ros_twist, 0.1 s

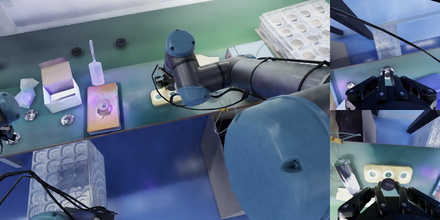R 557 97 51, 27 11 -96, -39 92 0, 48. L 271 645 51, 12 -2 -99, -13 99 -4, 20. Camera 40 29 751, 49 10 -86, 13 -99 -4

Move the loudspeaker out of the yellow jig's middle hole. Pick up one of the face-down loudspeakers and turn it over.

right_twist: {linear: {x: 0.058, y: 0.013, z: 0.001}, angular: {x: -0.01, y: 0.00, z: 0.05}}
right_gripper: {position: 0.009}
left_twist: {linear: {x: 0.019, y: -0.051, z: 0.020}, angular: {x: -0.21, y: 0.01, z: -0.02}}
left_gripper: {position: 0.000}
